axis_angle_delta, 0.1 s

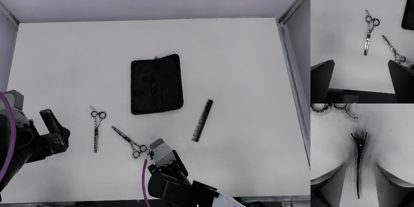R 152 -32 21, 53 34 -78, 54 -84 0, 45. L 234 268 235, 65 1 -76, 18 -97 14, 87. Camera 152 0 761, 29 0 -96, -2 -100 0

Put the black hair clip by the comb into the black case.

right position: -0.2 0.0 -0.6; rotation: 0.58 -0.82 0.01 0.6; gripper: 0.1
left position: 0.0 0.0 0.0
